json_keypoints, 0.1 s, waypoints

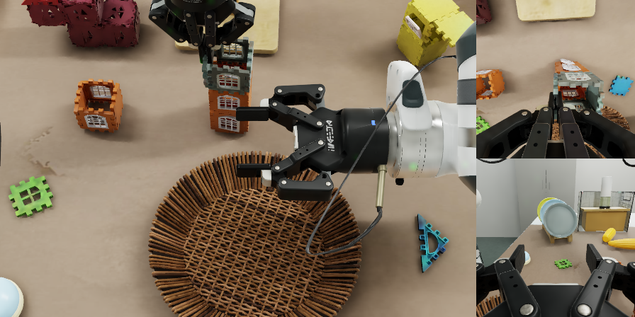R 413 16 186, -5 100 0, 100 5 0, 72. L 571 65 148, 0 -3 -100, -8 -100 3, 6. Camera -7 2 867, 50 2 -86, 4 -100 0
{"right": {"points": [418.9, -103.9, 186.5, 367.5, 13.9, 186.1, 459.4, 18.1, 186.4]}, "left": {"points": [571.7, 69.2, 268.4, 570.4, 52.4, 148.8, 572.5, 78.2, 148.0]}}

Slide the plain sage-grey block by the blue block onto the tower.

{"right": {"points": [419.4, -103.7, 186.3, 367.9, 14.0, 186.7, 459.4, 18.4, 186.7]}, "left": {"points": [571.7, 66.9, 268.3, 570.9, 52.7, 148.7, 572.2, 72.7, 148.0]}}
